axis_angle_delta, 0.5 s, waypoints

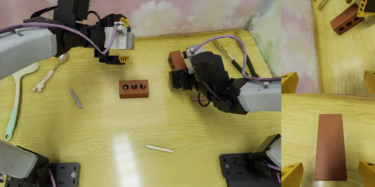R 311 -134 59, 75 20 -63, 24 -97 -2, 70. L 351 59 167, 31 -76 -58, -83 8 -55, 80. Camera -44 45 634, 43 -4 -90, -5 -100 2

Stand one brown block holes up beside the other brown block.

right position: 2.2 0.7 -2.2; rotation: -0.62 0.74 -0.27 3.8; gripper: 7.0
left gripper: 7.9
